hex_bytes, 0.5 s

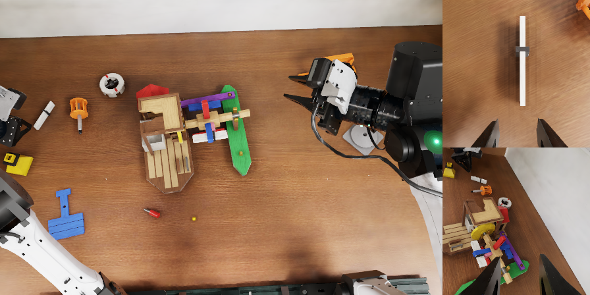R 122 526 317, -78 40 47, 34 -36 87, 26. L -508 857 406, 19 87 47, 92 1 -38, 28. Camera 914, 0 93 37, 100 0 0

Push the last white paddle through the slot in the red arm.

800800800800800800B7280A8038ED7F57FB7FFB20
